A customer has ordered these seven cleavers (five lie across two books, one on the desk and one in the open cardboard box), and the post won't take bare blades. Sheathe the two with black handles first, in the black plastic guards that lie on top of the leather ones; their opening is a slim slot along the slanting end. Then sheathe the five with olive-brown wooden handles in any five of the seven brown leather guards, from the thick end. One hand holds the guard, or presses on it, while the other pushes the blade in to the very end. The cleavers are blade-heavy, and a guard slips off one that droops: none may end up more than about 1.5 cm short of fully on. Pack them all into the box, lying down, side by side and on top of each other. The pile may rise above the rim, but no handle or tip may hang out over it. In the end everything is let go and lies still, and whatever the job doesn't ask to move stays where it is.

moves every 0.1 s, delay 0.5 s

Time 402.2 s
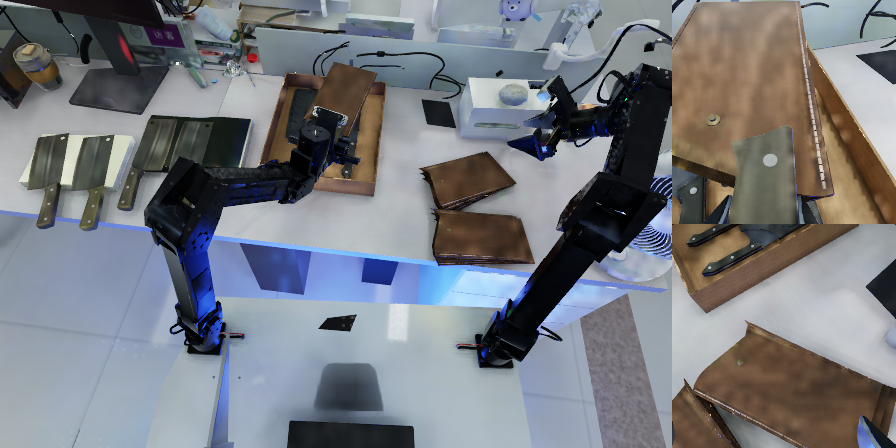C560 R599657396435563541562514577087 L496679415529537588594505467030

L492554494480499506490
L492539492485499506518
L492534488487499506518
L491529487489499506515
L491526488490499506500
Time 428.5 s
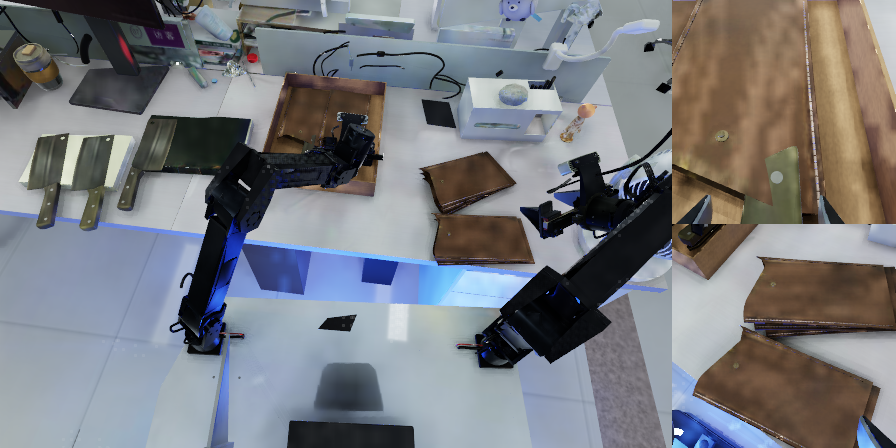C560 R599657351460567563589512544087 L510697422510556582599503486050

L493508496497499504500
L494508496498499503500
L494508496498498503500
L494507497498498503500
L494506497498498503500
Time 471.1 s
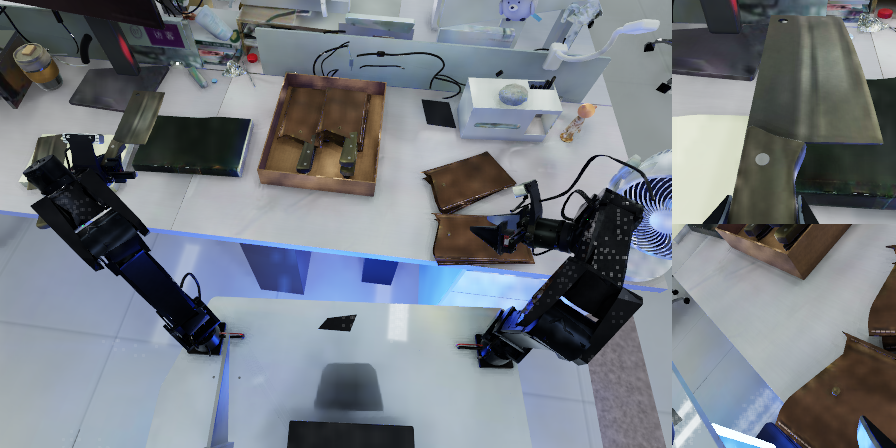C560 R576675350426549546567548556087 L370681397498538593600504500030

L567505477497528496490
L568504476497529496490
L570502475498529496490
L570501473498529495490
L569499473498529495490
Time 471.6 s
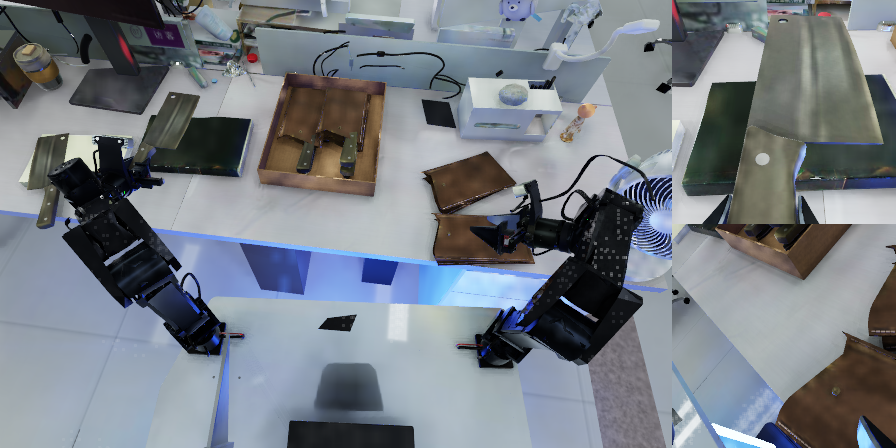C560 R576675350426549546567548556087 L392676391512538592599504486030

L568496473498529494490
L567494473498529494490
L568493471498528493490
L565496470496527495490
L562498471495526496490
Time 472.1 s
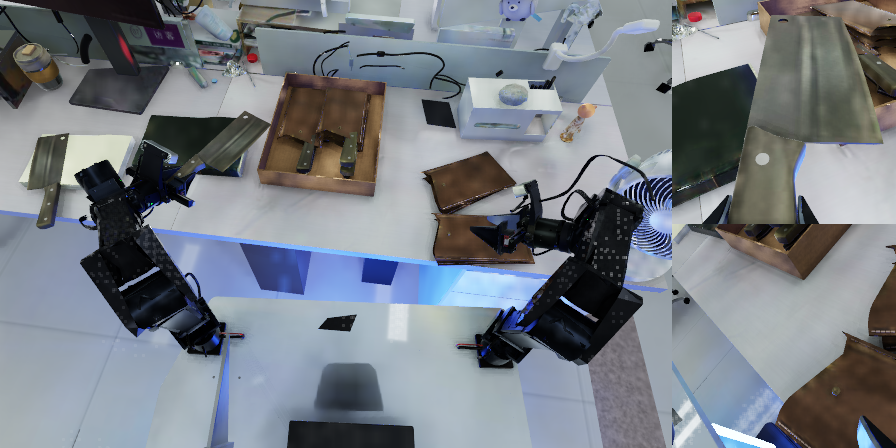C560 R576675350426549546567548556087 L418676383546541578585505447030

R500513501 L561500470494526496490
R500525503 L560500471493526497490
R501539506500501500500 L559497473494525497490
R502547509 L558496474495524498490
R502541508 L550511475495522498490
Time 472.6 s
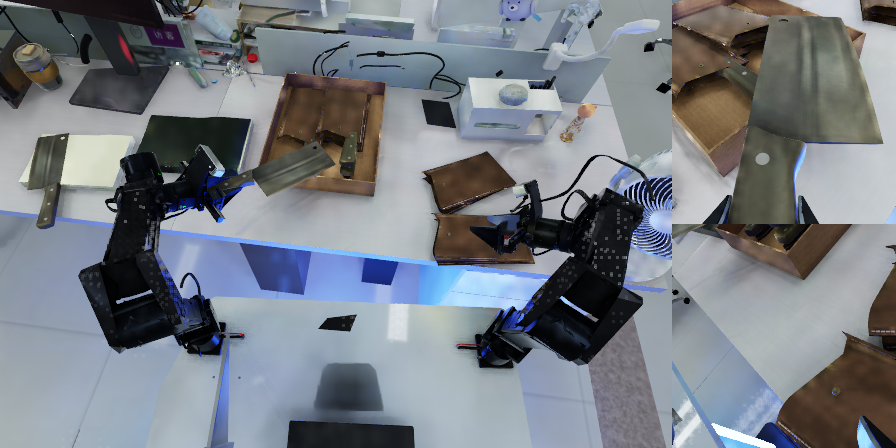C560 R576675350426549546567548556087 L446675376573544553556506417030

R502530508 L543527476493519498490
R501515505 L527547482492511498490
R500505502 L516556488494505497490
L518537493496502497490
L527513494497501497490
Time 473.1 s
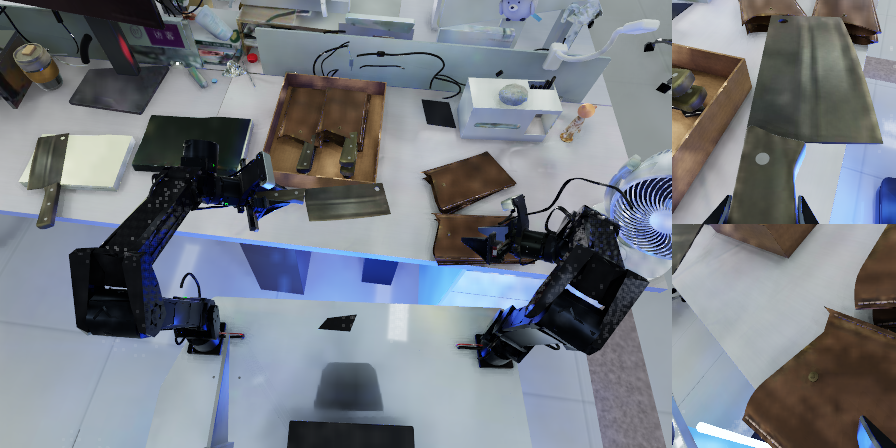C560 R576691352426549546567549555087 L473675369586548520518507402030

L521497493496502495490
L508499491494502496490
L501502490493502498490
L501502489493502498490
L501502489493502498490
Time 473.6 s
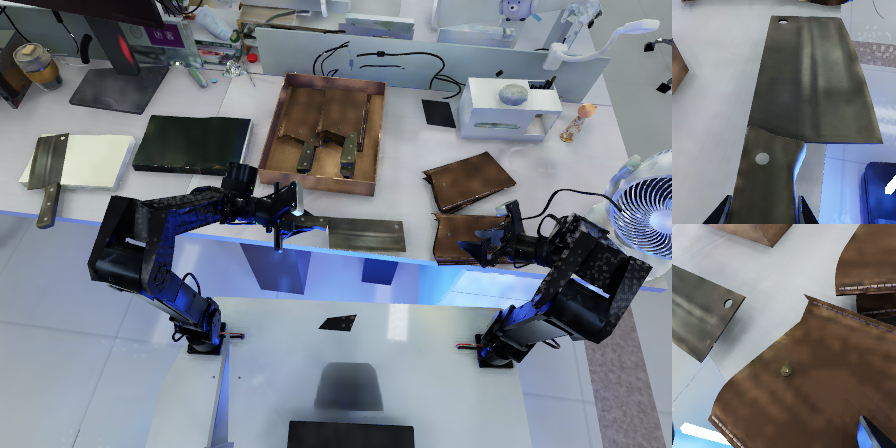C560 R576696353427549547568548556087 L484695366586550509507506400030

L501502489493502498490
L501502489494502498490
L501502489494502498490
L501502489494502498490
L501501489493502498490
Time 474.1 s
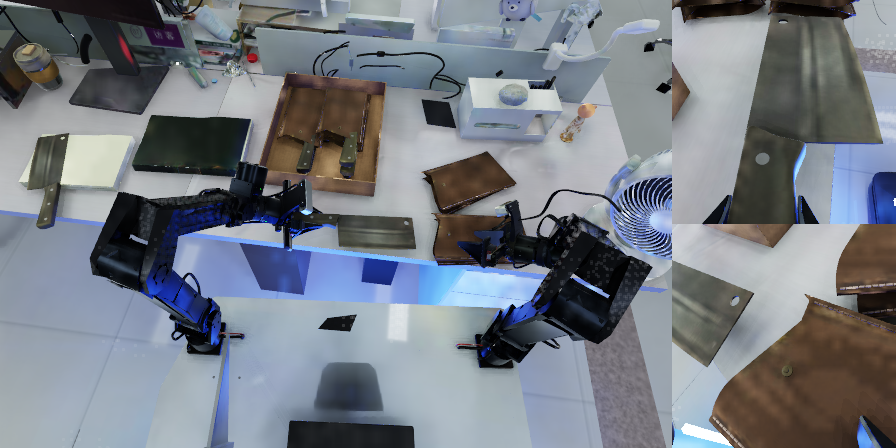C560 R576696353426549547568548555087 L488694367587549510507507401030

L501501489493503498490
L501501489494503498490
L501501489494503498490
L501501489494503498490
L501501489494503498490
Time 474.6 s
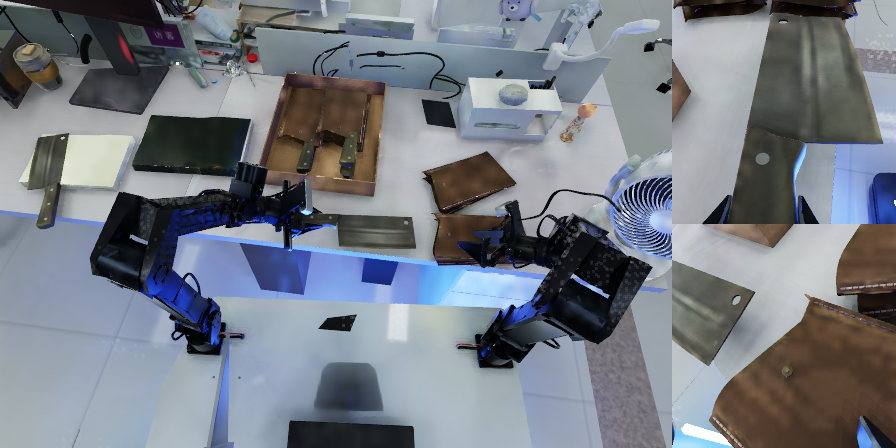C560 R576696353426549547568548556087 L488694367587548510508507401030

L501501489494503498490
L500502488494502499490
L500503488494502499490
L501502490495502498490
L501500491496502498490
L501499492496503498490
L501500492496502498490
L501499491496502498490
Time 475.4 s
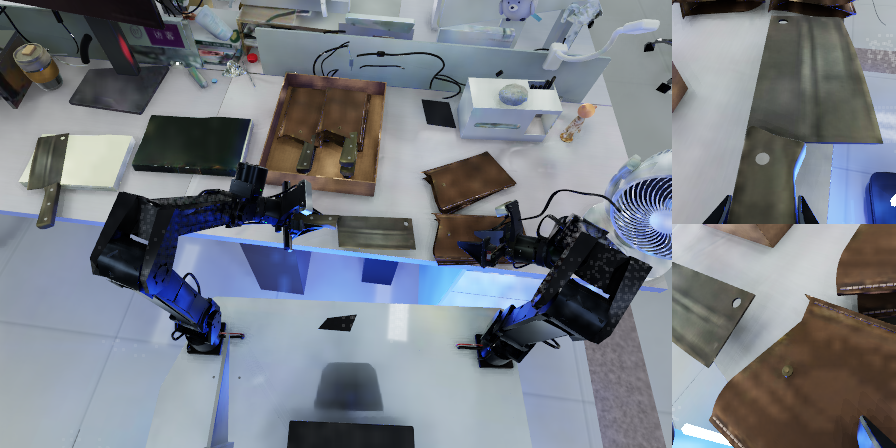C560 R576696353426549547568548556087 L488695367587549509508506400030

L501499492496502498490
L502499492497503498490
L502499492496503498490
L501499492496502498490
L501499492496502498490
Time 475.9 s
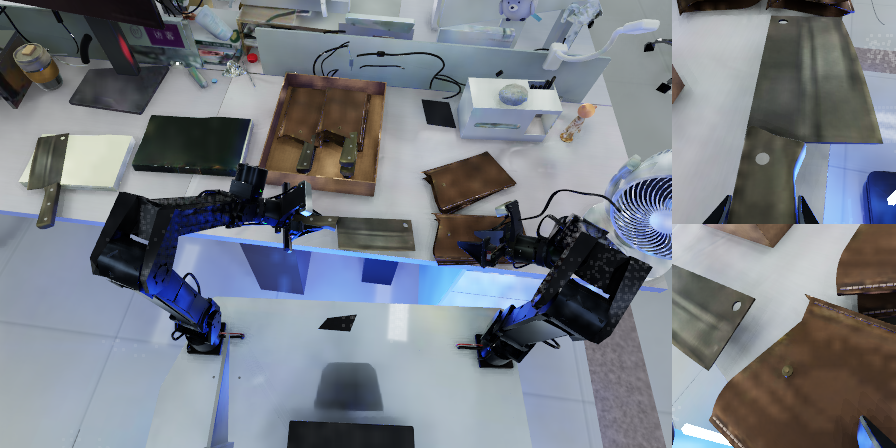C560 R576696353426549547568548556087 L488695366587549509507505400030

L501500492496502498490
L501499492496502498490
L501499492496502498490
L501500491497503498490
L509499494498502497490
L516498496498502496490
L518499496498501496490
L517501496496501497490
L510501496496500498490
L503501496496500499490
L500500497497500499490
L500501496497501500490
L500501496497501500490
L500501496497501500490
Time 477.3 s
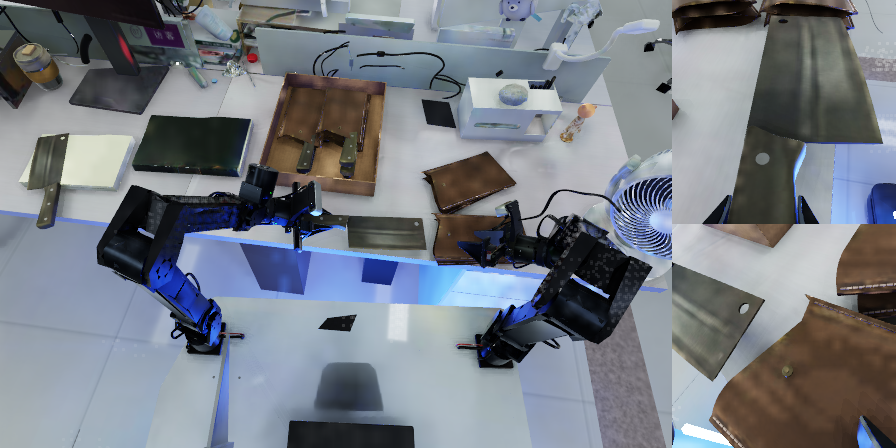C560 R576696353426549547568548556087 L494695366588546508506506400030

L500501495497501500490
L500501495497501499490
L500501495497501499490
L500501495497501499490
L500501495497501499490
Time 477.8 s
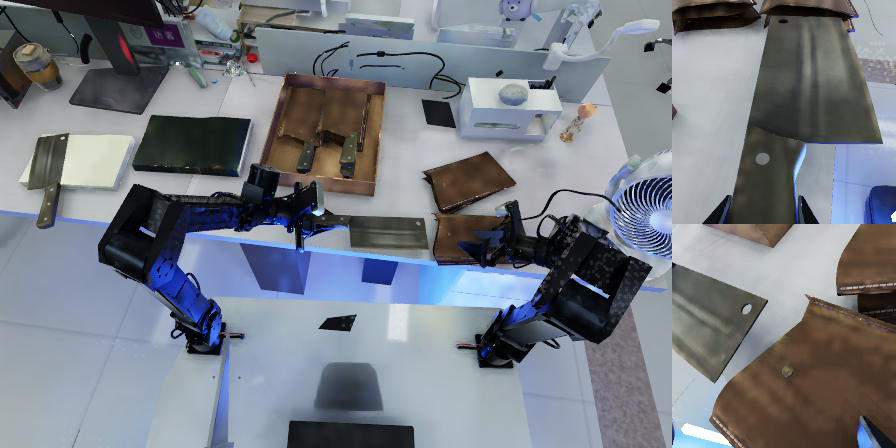C560 R576696353426549547568548556087 L495695367588546509507505400030

L500501495497501499490
L500500495497501499490
L500500496497501499490
L500500496
R512502503496504496500 L502501496497501500490
R523504505492508492500 L505503495496501501490
R532508506488511489500 L511503497
